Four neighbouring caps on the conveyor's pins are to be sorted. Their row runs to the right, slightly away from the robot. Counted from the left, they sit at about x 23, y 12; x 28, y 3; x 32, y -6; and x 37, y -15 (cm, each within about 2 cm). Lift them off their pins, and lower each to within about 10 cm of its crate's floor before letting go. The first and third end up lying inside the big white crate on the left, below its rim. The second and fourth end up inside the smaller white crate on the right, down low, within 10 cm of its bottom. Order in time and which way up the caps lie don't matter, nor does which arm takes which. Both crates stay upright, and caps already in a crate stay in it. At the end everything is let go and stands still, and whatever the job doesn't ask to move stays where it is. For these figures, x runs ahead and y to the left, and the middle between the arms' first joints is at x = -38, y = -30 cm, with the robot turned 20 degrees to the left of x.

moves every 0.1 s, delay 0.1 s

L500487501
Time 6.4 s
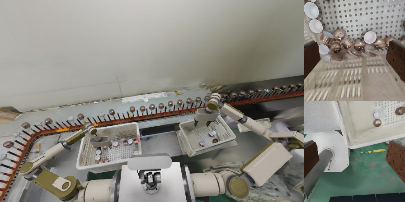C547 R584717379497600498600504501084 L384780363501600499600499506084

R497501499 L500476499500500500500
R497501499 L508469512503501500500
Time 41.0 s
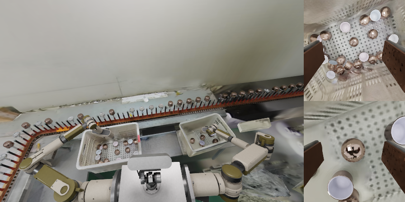C547 R628815416504596529600499492072 L393761381505598521598499480073

R501442502
R501442503
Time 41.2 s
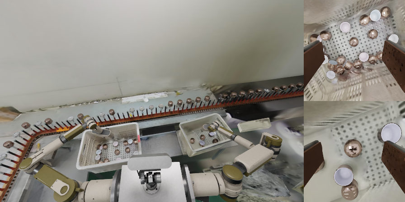C547 R628802416504596529600499492072 L393761381505598521598499480073

R500442503
R500442503
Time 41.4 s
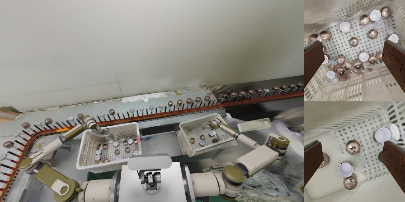C547 R628790416504596529600499492072 L393761381505598521598499480073

R501445502
R500449502
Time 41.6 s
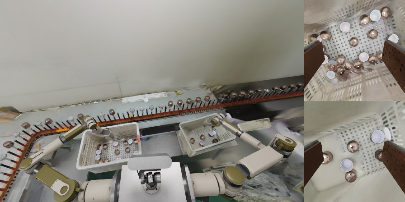C547 R628779416504596529600499492072 L393761381505598521598499480073

R500471503
R500492503
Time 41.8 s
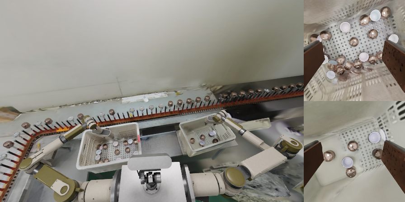C547 R628771417504596529600499492072 L393761381505598521598499480073

hold
hold
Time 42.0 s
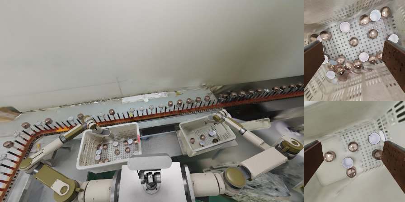C547 R628771417503596529600499492072 L393761381505598521598499480073

hold
hold
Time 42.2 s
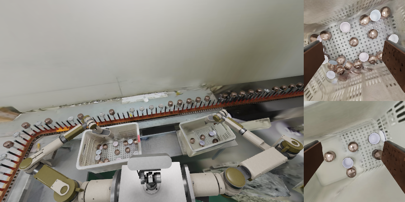C547 R628771417503596529600499492072 L393761381505598521598499480073

hold
hold
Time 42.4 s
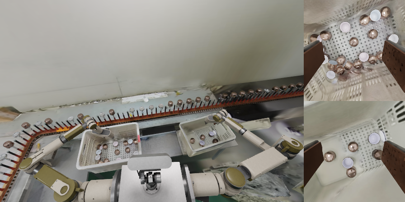C547 R628771417503596529600499492072 L393761381505598521598499480073

hold
hold
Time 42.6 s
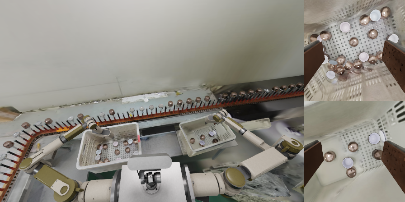C547 R628771417503596529600499492072 L393761381505598521598499480073

hold
hold
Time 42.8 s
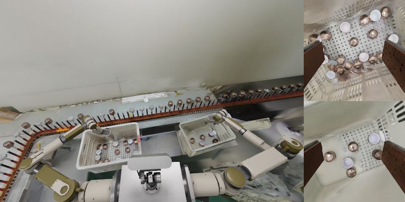C547 R628771417503596529600499492072 L393761381505598521598499480073

hold
hold
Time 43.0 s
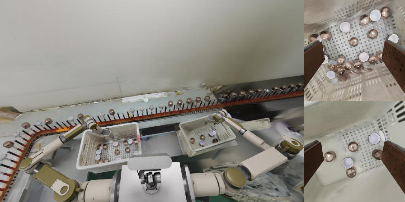C547 R628771417503596529600499492072 L393761381505598521598499480073

done
